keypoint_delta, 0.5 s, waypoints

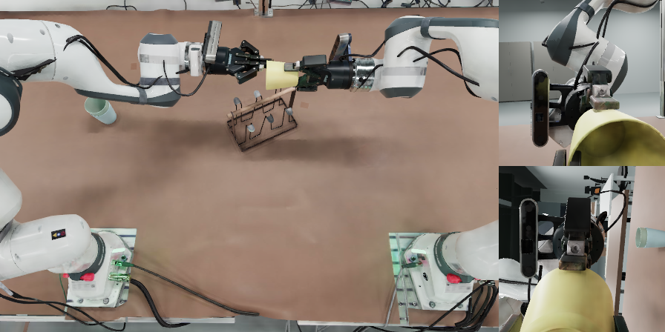R 78 720 499, -100 0 1, 0 100 7, 65. L 34 721 536, 100 0 -9, -9 -1 -100, 3. Camera 1040, -3 95 32, 100 3 0

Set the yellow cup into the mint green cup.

R521500499501479498501519501 L476499499500501503500501494
